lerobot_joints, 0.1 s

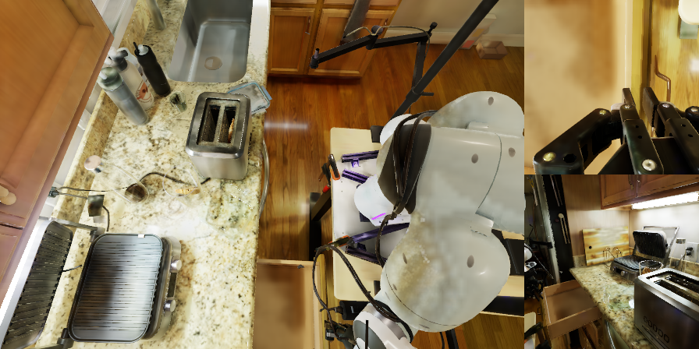R joints 41 27 31 -139 -67 141 40, 161 406 -27, 33 -14 -93, -94 -2 -33, 16. Camera 380 305 859, 3 -40 -91, -100 -8 0
{"j1.pos": 40.9, "j2.pos": 26.5, "j3.pos": 30.9, "j4.pos": -138.9, "j5.pos": -66.6, "j6.pos": 141.3, "j7.pos": 39.8, "grip.pos": 18}

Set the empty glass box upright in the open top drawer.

{"j1.pos": 35.3, "j2.pos": 18.5, "j3.pos": 31.5, "j4.pos": -146.3, "j5.pos": -65.2, "j6.pos": 148.0, "j7.pos": 37.5, "grip.pos": 18}
